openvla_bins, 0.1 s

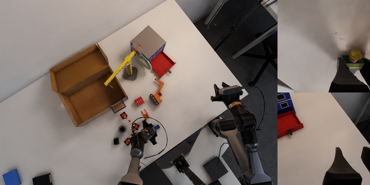R 401 -34 889, -14 -67 73, 97 -22 -2, 34. L 85 216 1052, 38 -3 92, -43 -89 15, 27. Camera 1088, 0 -16 -99

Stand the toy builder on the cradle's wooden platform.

128 128 128 128 128 128 88 126 125 122 133 127 128 0
